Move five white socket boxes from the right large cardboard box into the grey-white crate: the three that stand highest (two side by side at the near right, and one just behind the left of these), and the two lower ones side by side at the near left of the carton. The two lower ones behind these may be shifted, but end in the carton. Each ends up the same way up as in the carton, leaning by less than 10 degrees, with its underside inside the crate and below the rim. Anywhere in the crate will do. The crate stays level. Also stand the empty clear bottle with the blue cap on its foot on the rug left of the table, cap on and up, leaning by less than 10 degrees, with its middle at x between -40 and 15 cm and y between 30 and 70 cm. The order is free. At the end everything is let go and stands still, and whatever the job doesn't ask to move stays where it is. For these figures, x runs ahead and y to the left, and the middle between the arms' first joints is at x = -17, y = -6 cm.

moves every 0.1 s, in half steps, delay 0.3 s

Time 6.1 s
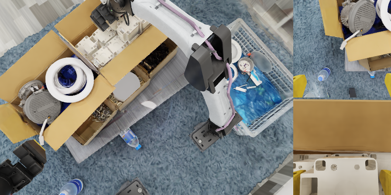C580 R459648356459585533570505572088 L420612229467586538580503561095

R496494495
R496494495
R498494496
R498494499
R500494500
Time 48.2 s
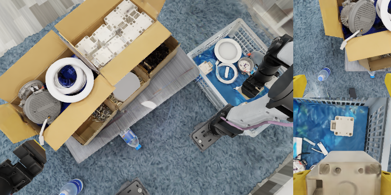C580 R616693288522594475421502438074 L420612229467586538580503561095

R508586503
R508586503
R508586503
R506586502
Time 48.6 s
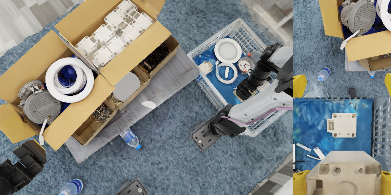C580 R616707288522594474418503443074 L420612229467586538580503561095

R504586501
R501580498
R500574497
R500560500
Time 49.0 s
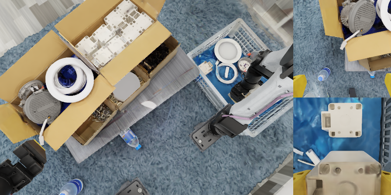C580 R616719288522594474418503443074 L420612229467586538580503561095

R502550501
R503536502
R505528503
R502518501
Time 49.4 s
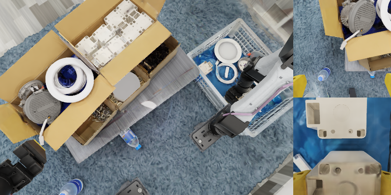C580 R615732286522594474417504444074 L420612229467586538580503561095

R500512497
R497508493
R496506492495500504490
R495506489493500503490
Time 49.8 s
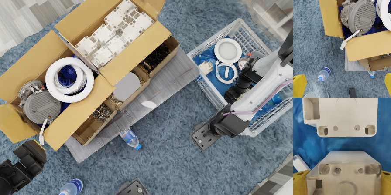C580 R616736288524594476417507444074 L420612229467586538580503561095

R495506489493500503490
R494504488493500503490
R495502489495500504490
R496500492
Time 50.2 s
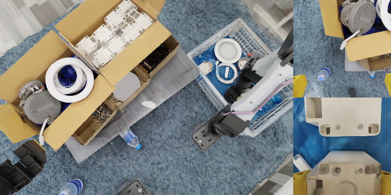C580 R617737288524594477417507444074 L420612229467586538580503561095

R497500493
R496500495
R498500496
hold
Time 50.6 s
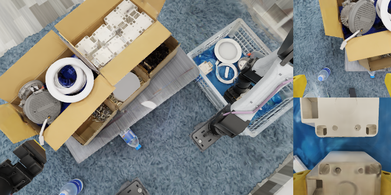C580 R616737287523594475417505444074 L420612229467586538580503561095

R500500497498500499515
R498500499498500499515
R498500499500500500513
R501500498
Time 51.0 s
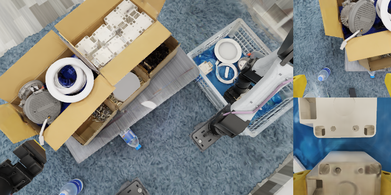C580 R616737287522594475417505444074 L420612229467586538580503561095

hold
hold
hold
hold
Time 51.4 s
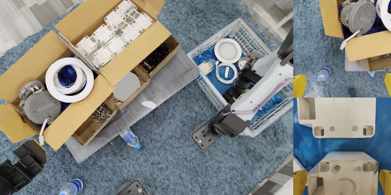C580 R616737287522594474417504444087 L420612229467586538580503561095

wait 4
R502486504
R504472505
R505448506
R507424510
R510396514505500496500
R505382511
R483362517500492500500
R463350525497482500500
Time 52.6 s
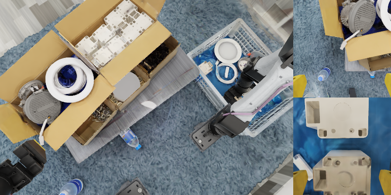C580 R616731287523594475417505444087 L420612229467586538580503561095

R434344534493468503500
R418344540490458503500
R408348543489448502500
R403350540487440501500
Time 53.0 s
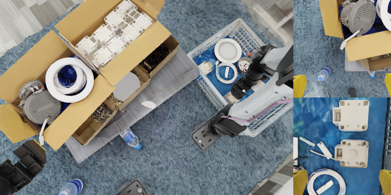C580 R615710293527594481421511439087 L420612229467586538580503561095

R397356535486430500500
R396358532487420498500
R395366531488414496500
R396372529489408495500
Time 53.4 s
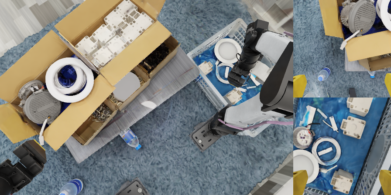C580 R604690305531594489439511421087 L420612229467586538580503561095

R399384529490406493500
R402392528490404493500
R403400527493404493500
R402404528496404492500
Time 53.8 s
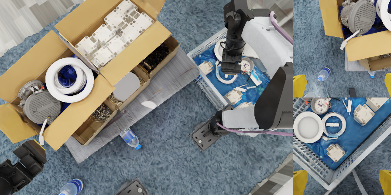C580 R584668319534594504486510401087 L420612229467586538580503561095

R400412527497402493500
R397420528500402493500
R394430528500402493500
R390438528499400494500
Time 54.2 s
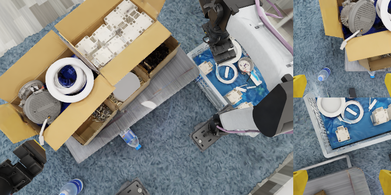C580 R565654328530594518535507407087 L420612229467586538580503561095

R384446529501400496500
R378448527501398498500
R369454523502398501500
R361458520502396504500
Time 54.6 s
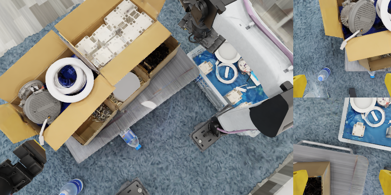C580 R545644335520593531576505435087 L420612229467586538580503561095

R354464517504396505500
R346468516505396506500
R338474515506396509500
R332478513507396510500
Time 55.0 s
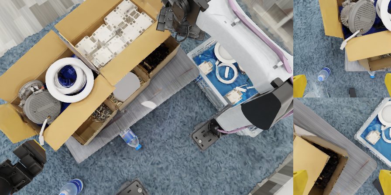C580 R523640339506593535598502479087 L420612229467586538580503561095

R326488507506402512500
R321496501506406512500
R331508496506418512500
R344516492505428513500
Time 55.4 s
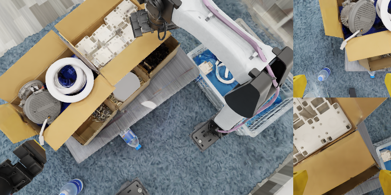C580 R498639340489594532596502527087 L420612229467586538580503561095

R374522492505448513500
R393520493507464515500
R417516496506478516500
R432510499507484517500
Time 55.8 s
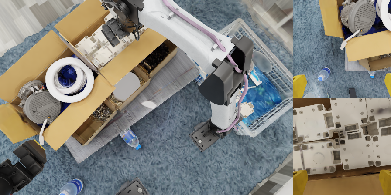C580 R475644338479595525581502559087 L420612229467586538580503561095

R449496503507490517500
R460490504506492516500
R469488502502494514500
R472488502504494512500
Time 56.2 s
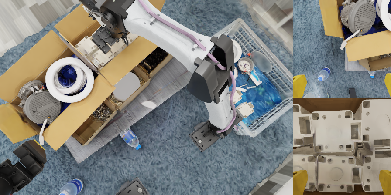C580 R464651335476595522572502569087 L420612229467586538580503561095

R473490500502494511500
R473490500502494511500
R477490498502496511500
R482492497501496508500
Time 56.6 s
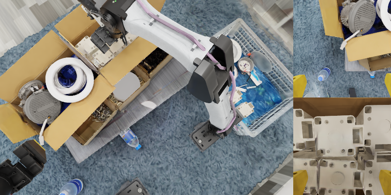C580 R462651336474594523571502570087 L420612229467586538580503561095

R488494499
R498496499
hold
hold
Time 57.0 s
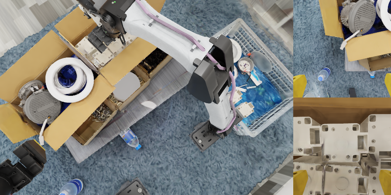C580 R459650336470592524570504571087 L420612229467586538580503561095

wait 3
R502496501
R502496501
R502496501
R502496501
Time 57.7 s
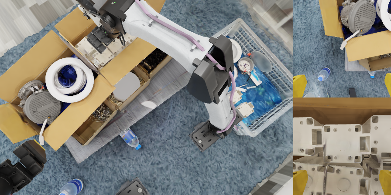C580 R459650336469592523569505572087 L420612229467586538580503561095

R497508505500500500483
R493520507500500500483
R488530511500500500490
R484540513
R485542511
R488546511
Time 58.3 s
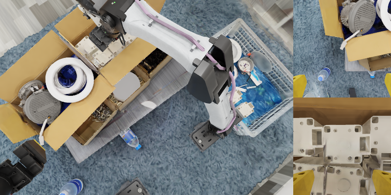C580 R459650336469592524569505572071 L420612229467586538580503561095

R491542509
R493536507
R494530505
R495526504
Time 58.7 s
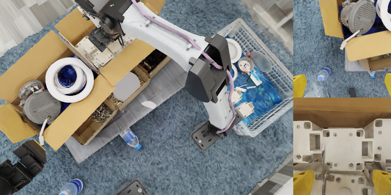C580 R457654337468592524569505572070 L420612229467586538580503561095

R495524504
R495522504
R498522503
R498520503
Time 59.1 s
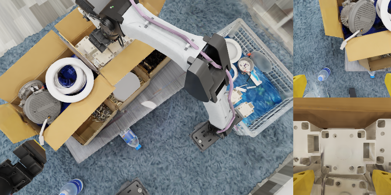C580 R457655337468592524569505572070 L420612229467586538580503561095

R499512502
R500504500
hold
hold
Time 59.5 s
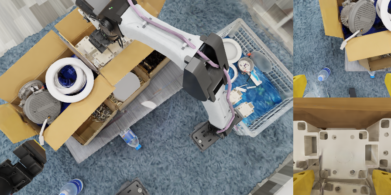C580 R456658337469592524569505572070 L420612229467586538580503561095

R500498500500500500495
R500498500500500500495
R500498500500500500494
R500498500500500500494
R500498500500500500494
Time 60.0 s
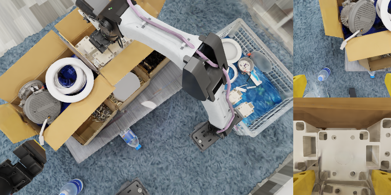C580 R456658338469592523569505572067 L420612229467586538580503561095

R500498500500500500494
R500498500500500500494
R500498500500500500495
R501498498500500500495
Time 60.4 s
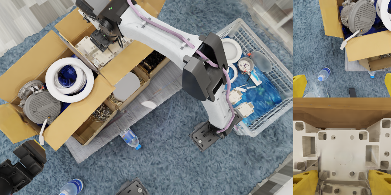C580 R456658338469592524569505572061 L420612229467586538580503561095

R490498507500500500507
R480496518
R476496520
R477496518
R490496507
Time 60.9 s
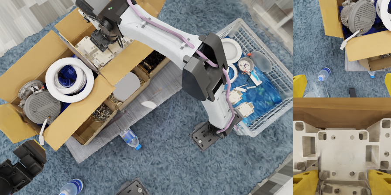C580 R456658338469592524569505572061 L420612229467586538580503561095

R495496504
hold
R496498499
R496498499
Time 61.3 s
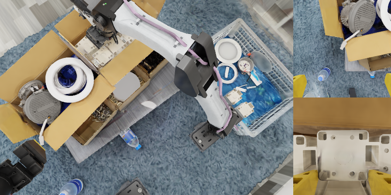C580 R453658341470592524569504572061 L420612229467586538580503561095

R496498499
hold
R496498499
hold
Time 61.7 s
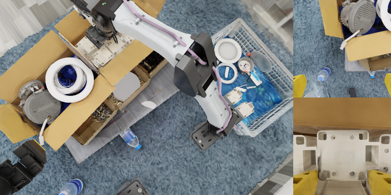C580 R453658341470592524569504572061 L420612229467586538580503561095

hold
R497498500500500503514
R499498502502500501509
R499498502502500501505
hold
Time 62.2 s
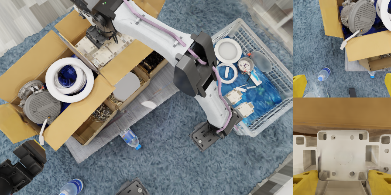C580 R453658341470592523569505572063 L420612229467586538580503561095

R503500502
R503500502
R506500502
R510480497
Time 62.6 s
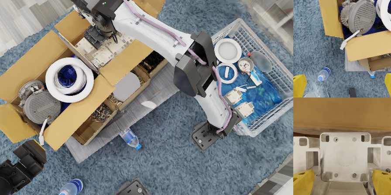C580 R452658341468592523569506572070 L420612229467586538580503561095

R513460492498500499500
R539454476490502497500
R562450461482504497500
R585464450477506491500
R597468449476508488500
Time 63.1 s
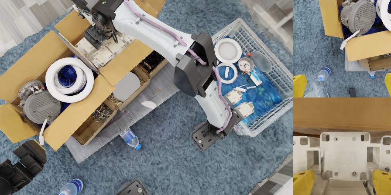C580 R452656340468592523569506572070 L420612229467586538580503561095

R583472458483508490500
R567480464487506494500
R542484471491504496500
R527486480494504498500
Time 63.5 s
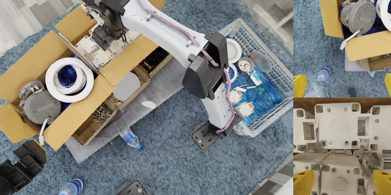C580 R462653335473595515570509571070 L420612229467586538580503561095

R516482487
R515484489
R515482489
R515482489
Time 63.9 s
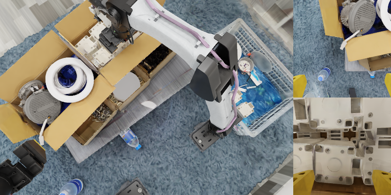C580 R467654333476596512571509570070 L420612229467586538580503561095

R513482492
R509488494
R507496497
R503504500
R500506500
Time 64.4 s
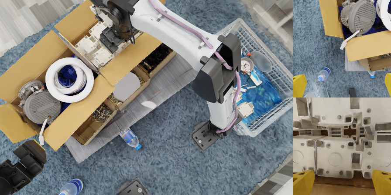C580 R469651332475596512572510569070 L420612229467586538580503561095

R499504502
R497504500
R497504500
R499504502
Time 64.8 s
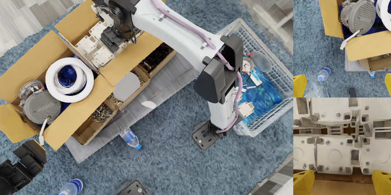C580 R469651331475596512572510568070 L420612229467586538580503561095

R499504502
R499504502
R499504502
R499504502
R501512498500500500460
R504522498500500500460
R507530497500500500478
R504520501
R499506504505502506500
R498496503506502509500
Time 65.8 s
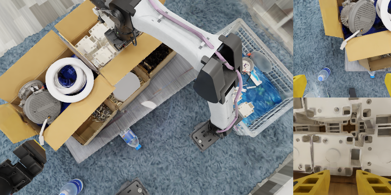C580 R471655330478597510573510568031 L420612229467586538580503561095

R501494498505500506500
R502498497
R505500496
R505502496
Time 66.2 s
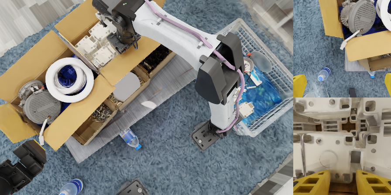C580 R471659330477597511573510568031 L420612229467586538580503561095

R506504495
R506506495
R506506495
R506506495
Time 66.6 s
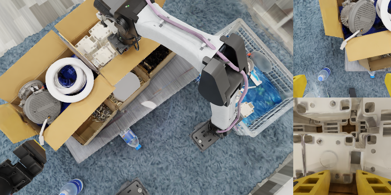C580 R471659331475596512572510568031 L420612229467586538580503561095

R506506495
R506506495
R506506495
R506506495
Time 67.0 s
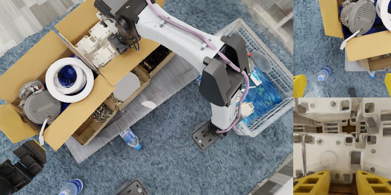C580 R471658331474596513572510568031 L420612229467586538580503561095

R506504495
R506504495
R506504495
R505504496
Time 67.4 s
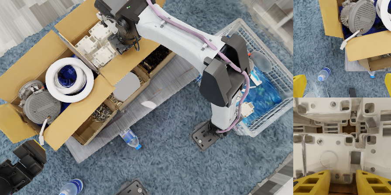C580 R471658331474596513572511568031 L420612229467586538580503561095

R505504496
R505504496
R505504496
R505504496
R505504496
R504504498
R503504495
R505504496
R502504497
R502502497
R500504500
R495506507
R491506509
R488506514
R483506517
R479506522
R474504526
R471504531
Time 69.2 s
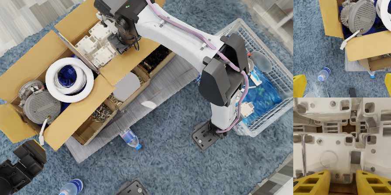C580 R471659331475596512572510568031 L420612229467586538580503561095

R472504529504500505500
R473506528505500506500
R473506528506502509500
R473504528506502509500
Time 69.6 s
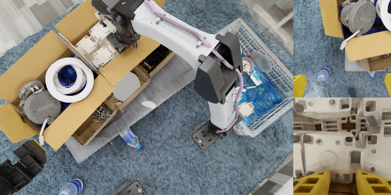C580 R471659330478597509573510568031 L420612229467586538580503561095

R473506528506500509500
R473504528506500509500
R473504528507500510500
R474504526509500509500
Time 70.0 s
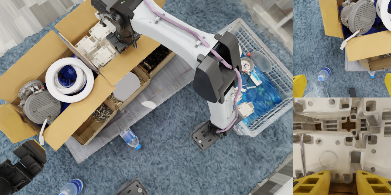C580 R471659330479597509573510568031 L420612229467586538580503561095

R477506518507500507500
R485506511504500505500
R488506506
R492506504
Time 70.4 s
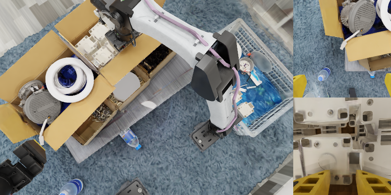C580 R469659333477597510573510567031 L420612229467586538580503561095

R494506501
R496506499
R498506499
R500506497
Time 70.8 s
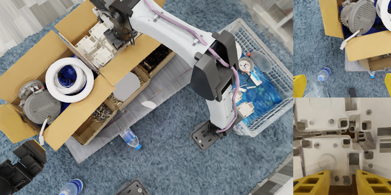C580 R468659334475596512573510568031 L420612229467586538580503561095

R500506497
R500506497
R500506497
R500506497
R500506497
R500506497
R495492489498500499538
R491478481498500499538
R487470491505496496521
R492462504513494495500
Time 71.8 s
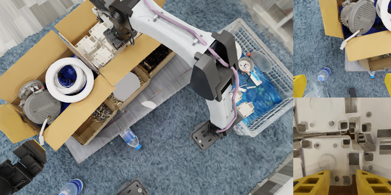C580 R467658334474596512573511568039 L420612229467586538580503561095

R483456510518492498500
R473452508520490502500
R472450505520490507500
R475450504519490508500
